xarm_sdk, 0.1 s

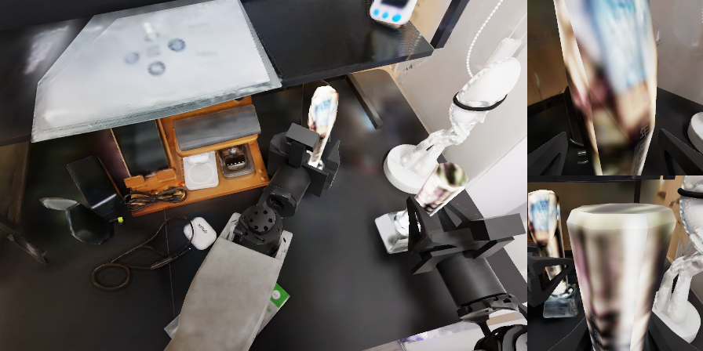R 453 -199 143, 98 18 -7, 18 -98 -1, 37. L 598 -57 109, 87 -49 -6, -49 -87 1, 72. Camera 241 43 562, 53 -1 -85, -1 -100 0
right.set_servo_cartesian([452.9, -198.8, 142.7, -175.6, -86.0, 6.1])
right.set_gripper_position(345)
left.set_servo_cartesian([597.7, -56.7, 108.8, 174.1, -86.6, -23.6])
left.set_gripper_position(677)

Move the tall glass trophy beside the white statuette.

right.set_gripper_position(0)
left.set_servo_cartesian([595.0, -55.9, 108.3, 177.9, -86.7, -27.8])
left.set_gripper_position(658)
